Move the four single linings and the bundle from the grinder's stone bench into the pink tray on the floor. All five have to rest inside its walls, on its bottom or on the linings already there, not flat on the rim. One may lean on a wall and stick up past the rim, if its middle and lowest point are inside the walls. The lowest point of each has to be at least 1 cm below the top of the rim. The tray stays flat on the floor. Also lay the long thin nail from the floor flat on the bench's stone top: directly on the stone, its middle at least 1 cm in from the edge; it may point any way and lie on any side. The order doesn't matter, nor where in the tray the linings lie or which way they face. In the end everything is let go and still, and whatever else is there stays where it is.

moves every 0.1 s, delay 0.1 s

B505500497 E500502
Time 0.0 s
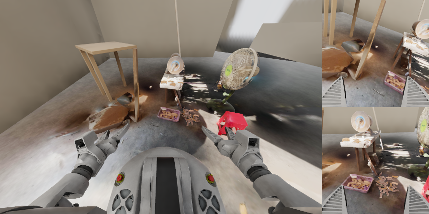C542 R577604325502535594600502497119e550559166 L443608328500537593594467512119e458560167 E500542

B510500492
B515501488
B519501487
B521501485
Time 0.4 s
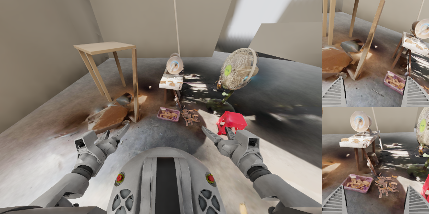C542 R573610323501535594600502499119e549565164 L439614324499537593594467514119e458567163 E500542

B522501485
B522501485
B522501485
B522501486
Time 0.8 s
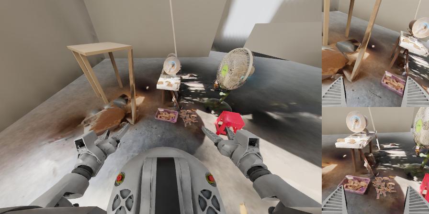C543 R578604324502535594600502497119e551559165 L444608327500537593594467512119e459560165 E500542

B522501486
B522501486
B521501485
B521501485
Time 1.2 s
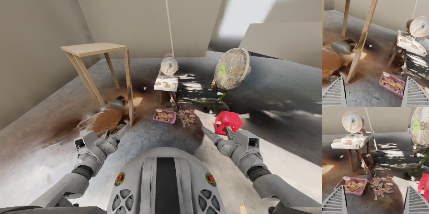C542 R579605328502535594600502497119e553561169 L445609331500537593594468513119e461562169 E500542

B521501485
B522501486
B522501486
B522501486
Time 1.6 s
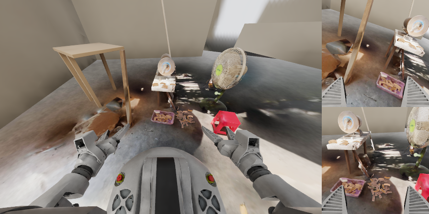C542 R576606327503535594600502496119e548561168 L442610331501537593594468512119e456562169 E500542

B522500485
B522500485
B522500485
B522500485
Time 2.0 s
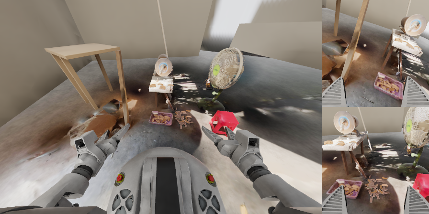C542 R575606325502535594600502497119e549561166 L441610328500537593594468513119e458563166 E500542

B522500486
B522500486
B522500486
B522500485
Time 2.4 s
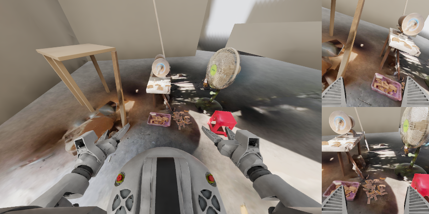C542 R577608322503535594600502496119e549563163 L443612326501537593594468512119e457564164 E500542

B522500485
B522499485
B522499486
B522499486
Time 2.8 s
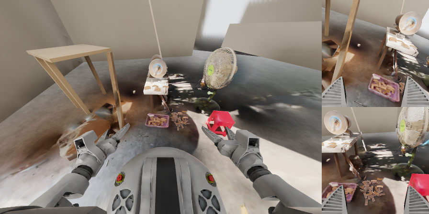C542 R574605324503535594600502497119e547561165 L440609328501537593594468512119e455562166 E500542

B522500486
B522500485
B522500485
B522500485
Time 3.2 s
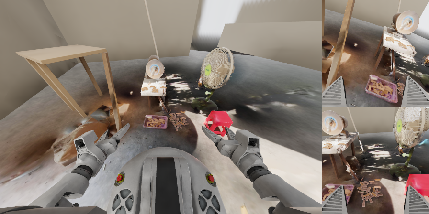C542 R575605325502535594600502497119e548560166 L441609328500537593594468512119e457562166 E500542

B522500485
B522500486
B522500486
B522500486
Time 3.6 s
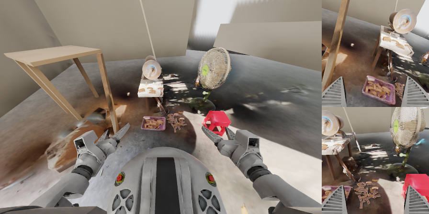C542 R577607326501535594600502498119e552562167 L443611328500537593594468513119e460563166 E500542

B522500485
B522500485
B522500485
B522500486
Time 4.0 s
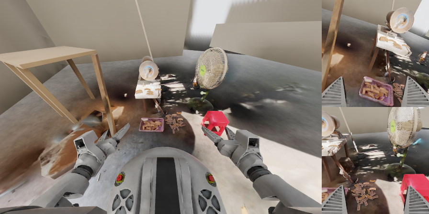C541 R576606326502535594600502497119e550561167 L443610329500537593594468513119e458562167 E500542

B522500485
B522500485
B522500485
B522500486
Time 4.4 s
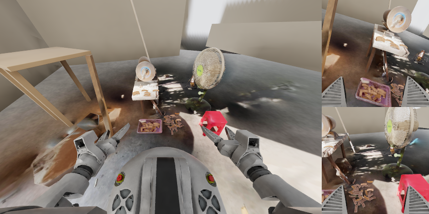C542 R574606323502535594600502498119e548561164 L440610325500537593594468513119e456562163 E500542

B522500486
B523500486
B523500485
B523500485
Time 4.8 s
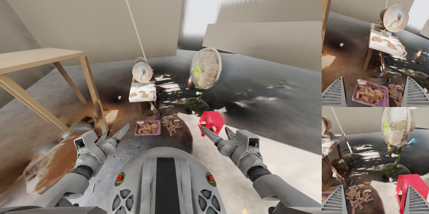C542 R578603329501535594600502498119e553559170 L444607330499537593594468514119e462560168 E500542

B522500485
B522500485
B522500486
B522501486
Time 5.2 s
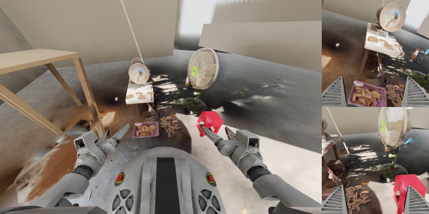C542 R575605328502535594600502497119e548560169 L441609331501537593594468512119e456562169 E500542

B522501486
B522501485
B522500485
B522500485
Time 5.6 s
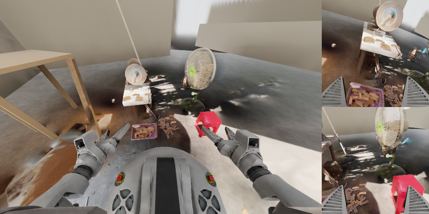C542 R574608321504535594600502495119e543563163 L440612327502537593594468510119e452564165 E500542

B522500486
B522500486
B522500486
B522500485
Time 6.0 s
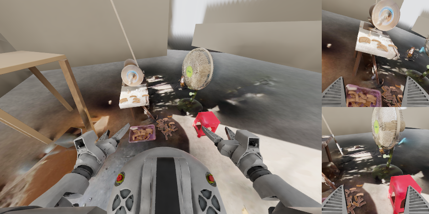C542 R575605326501535594600502498119e549560167 L441609328500537593594468513119e458561166 E500542

B522501485
B523501485
B523501485
B523501486
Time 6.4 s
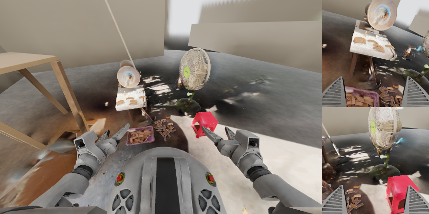C542 R575605326503535594600502497119e548561167 L441609329501537593594468512119e456562167 E500542

B522500486
B522500486
B522500485
B522500485
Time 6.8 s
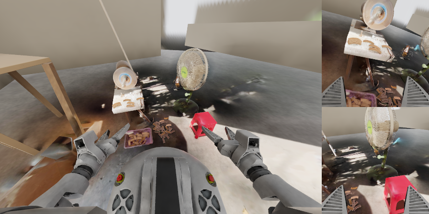C543 R576607324503535594600502496119e547562165 L443610329502537593594468511119e456563167 E500542

B522501485
B522501485
B522501486
B522501486
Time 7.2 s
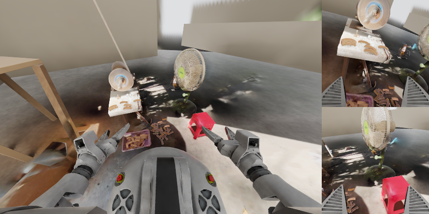C542 R574606323501535594600502498119e549561163 L440610325500537593594468513119e457562163 E500542

B523501486
B523500485
B523500485
B518500490
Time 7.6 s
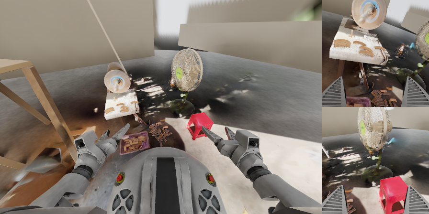C542 R575607326503535594600502496119e547563168 L441611331501537593594468512119e455564168 E500542

B512500494
B507500497
hold
hold
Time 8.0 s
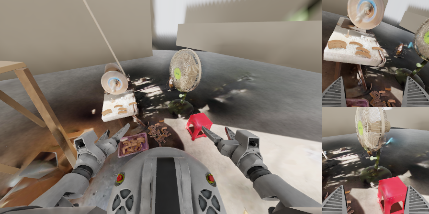C542 R576609323503535594600502497119e549565165 L442613327501537593594468512119e457566165 E500542

hold
hold
L500499515497505503460
L501498530494509506460
L505491549491516510460e431594586
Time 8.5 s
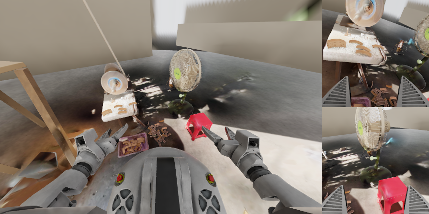C542 R576609323502535594600502497119e549565165 L441615330503541591595471510087e452573170 E500542

L505488560489521514460e392585626
L503487566486525518469e337527645
L495487569484529523493e325465655
L486489569481532528500e329412663
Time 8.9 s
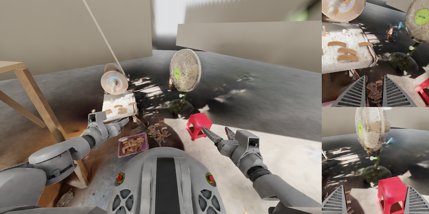C542 R576609323502535594600502497119e549565165 L448615345518551584597477493033e424594200 E500542

L475485572478535533500e347369672
L464482574477536536500e380335673
L449479575477534539500e420318666
L433476574478530540500e459310652
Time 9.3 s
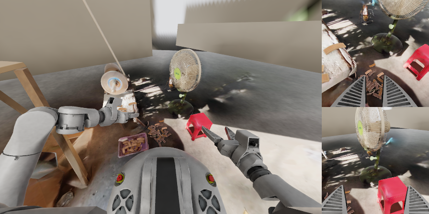C542 R576609323502535594600502497119e549565165 L462619358538566564590489458033e392579238 E500542

L417473575478527540500e491316638
L403473578478525541500e518323629
L393471581476526542500e543327625
L385467583475527544500e567330621
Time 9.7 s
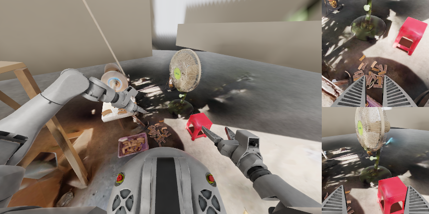C542 R576609323502535594600502497119e549565165 L472622368542580542572498431033e387554273 E500542

L377463586475530548500e595336617
L368459585477531550500e617350608
L359455584479533553500e643366599
L351449581483530553500e656383582
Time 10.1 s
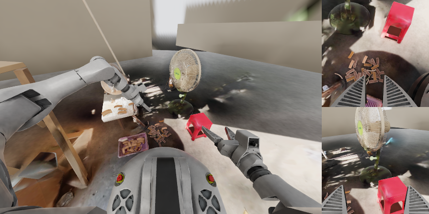C542 R576609323502535594600502497119e549565165 L480627377543588520556491417033e399534297 E500542

L344442580488528553500e674409566
L339432581495523549500e651430547
L339422586501518545500e625450531
L345411592507514541500e597468518
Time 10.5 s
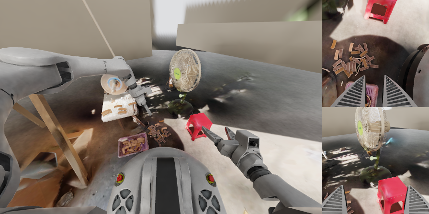C542 R576609324502535594600502497119e549565165 L477636375533594495540481410033e424516313 E500542

L368409589511511534500e567484510
L417426564510507522500e537496504
L467468521503501509500e515501502
L495495503
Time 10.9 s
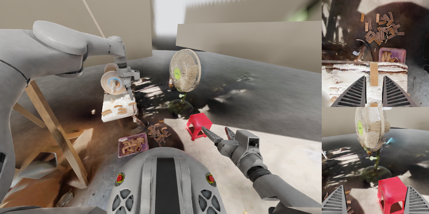C542 R576609324502535594600502497119e549565165 L442614397502600501533501406033e444508316 E500542

hold
hold
hold
hold
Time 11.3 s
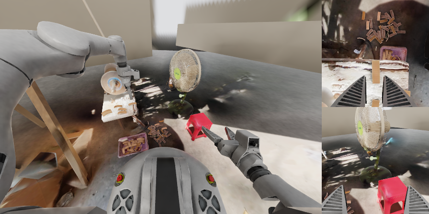C542 R576609324502535594600502497119e549565165 L441613398500600501533501406033e446509317 E500542

L500513500500499500513
L499527499500498500513
L498529498500499500507
L499524497
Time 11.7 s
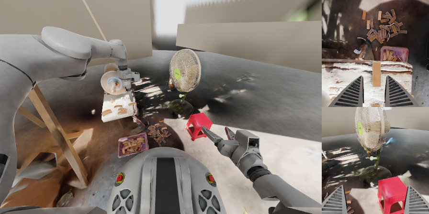C542 R576609324502535594600502497119e549565165 L441619398500600502534501406045e445511317 E500542

L500517499
L501514499
L501510500
L501508500
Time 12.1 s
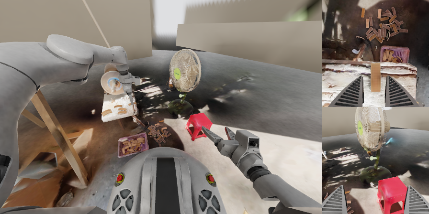C542 R576609324502535594600502497119e549565165 L441626397500600501535501406045e445515318 E500542

L501507500e507505501
L501506501e508505501
L502500505
L501501502
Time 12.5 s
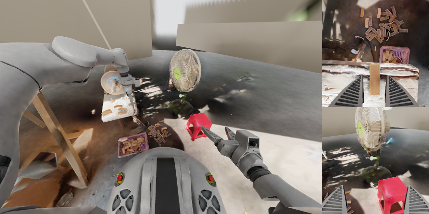C542 R576609324502535594600502497119e549565165 L441628397501600501535501406045e447516318 E500542

hold
hold
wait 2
L500501500500500500460
L500501500500500500460
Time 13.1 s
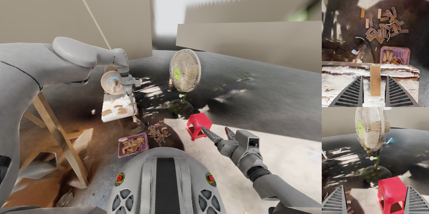C542 R576609324502535594600502497119e549565165 L441628397501600501535501406035e447516318 E500542

L500500500500500500474
L499500500500500500481
L499500500500500500481
L500500500500500500481
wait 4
L501486499
L502471498
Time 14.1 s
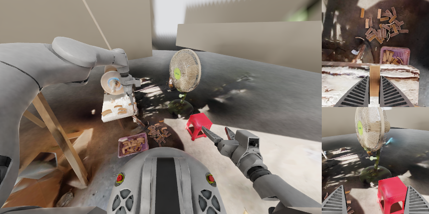C542 R576609324502535594600502497119e549565165 L441628397501600501534501406019e445514317 E500542

L514469478501500499490
L526475458502501498490
L536482440503502497490e444443466
L541487434503503496490e446458465
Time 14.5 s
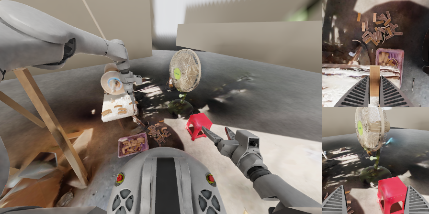C542 R576609324502535594600502497119e549565165 L448620388502600503533502406019e436501312 E500542

L540500431503503496490e451479471
L536511435503502497490
L526534449502502498490
L519553462
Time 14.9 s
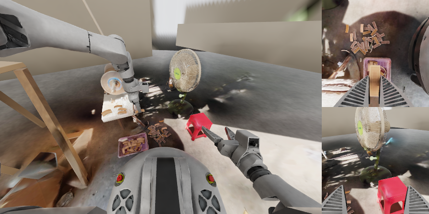C542 R576609324502535594600502497119e549565165 L464622364508599509529506404019e419493303 E500542

L511568475499501500490
L505574486e499549518
L503576491500501500490e501554517
L501578492
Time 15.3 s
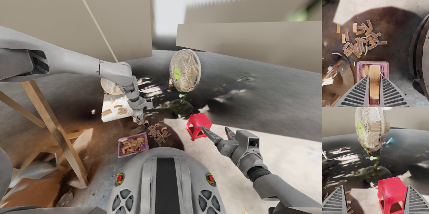C542 R576609324502535594600502497119e549565165 L468647357507599511527509404019e417508308 E500542

L498577491501501501490
L494576491503501503490
L489575487504501505490
L485574485505501506490e507560500
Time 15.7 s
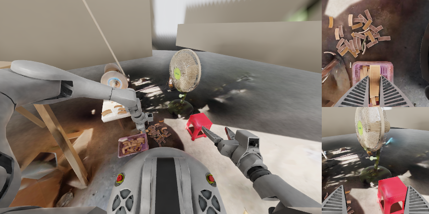C542 R576609324502535594600502497119e549565165 L466677357504599516526515404019e420528312 E500542

L482574483505500507490e506563495
L477576479505499508490
L480574485504500507490
L487571492503500505490
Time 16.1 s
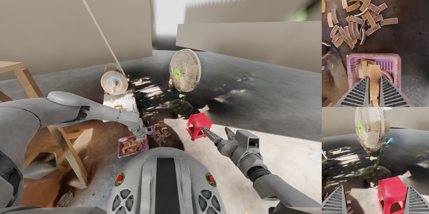C542 R576609324502535594600502497119e549565165 L458705354495596526523527407019e425551311 E500542

L491563499502500503490
L495557501e530546485
L498546504e529538485
L498540499
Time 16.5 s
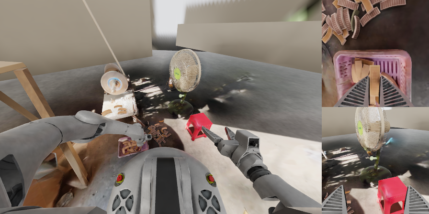C542 R576609324502535594600502497119e549565165 L453728357491595530522531408019e436569307 E500542

L502528501
L504520501
L503511500
L503504498
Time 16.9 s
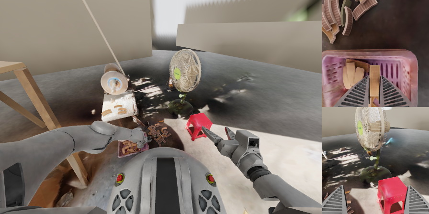C542 R576609324502535594600502497119e549565165 L452738358491595529522531407019e446578303 E500542

L503501499
L502501499
hold
hold
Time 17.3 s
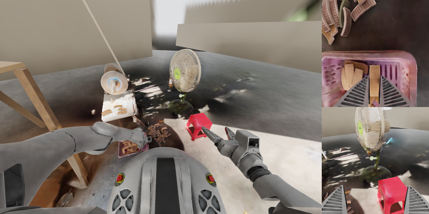C542 R576609324502535594600502497119e549565165 L453738358491595529522530407019e447578302 E500542

hold
hold
L501501500500500500516
L500500500500500500516
L500500500500500500514
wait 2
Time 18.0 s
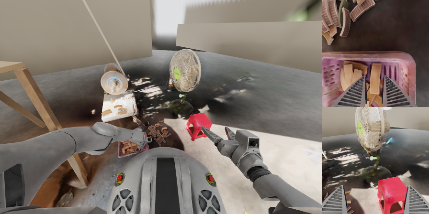C542 R576609324502535594600502497119e549565165 L453739358491595529522530407033e446578302 E500542

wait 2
L501485496
L503471492
L502450489499499500500
L502435488498499500500
